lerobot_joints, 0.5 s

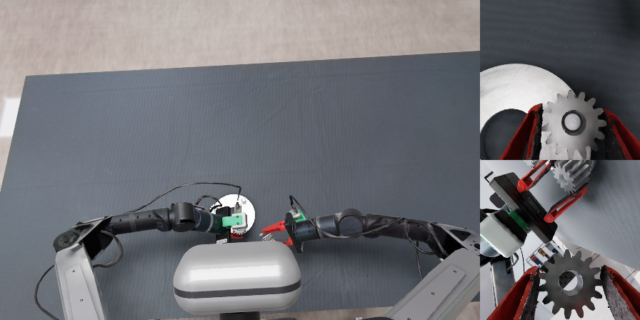R joints 5 121 -53 14 -21 73, 283 -93 122, -2 90 -43, -62 -35 -70, 42. L joints -9 150 -67 28 47 9, 336 -6 30, -2 -64 -77, -100 3 0, 42. Camera 75 -12 1193, 39 -1 -92, -7 -100 -2
{"right_j1.pos": 5.0, "right_j2.pos": 121.3, "right_j3.pos": -52.8, "right_j4.pos": 14.2, "right_j5.pos": -20.9, "right_j6.pos": 73.1, "right_grip.pos": 43, "left_j1.pos": -8.9, "left_j2.pos": 150.1, "left_j3.pos": -66.7, "left_j4.pos": 27.9, "left_j5.pos": 46.7, "left_j6.pos": 9.0, "left_grip.pos": 43}

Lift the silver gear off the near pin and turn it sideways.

{"right_j1.pos": 5.0, "right_j2.pos": 121.3, "right_j3.pos": -52.8, "right_j4.pos": 14.2, "right_j5.pos": -20.9, "right_j6.pos": 73.1, "right_grip.pos": 26, "left_j1.pos": -8.6, "left_j2.pos": 150.1, "left_j3.pos": -67.3, "left_j4.pos": 27.8, "left_j5.pos": 46.0, "left_j6.pos": 9.7, "left_grip.pos": 64}
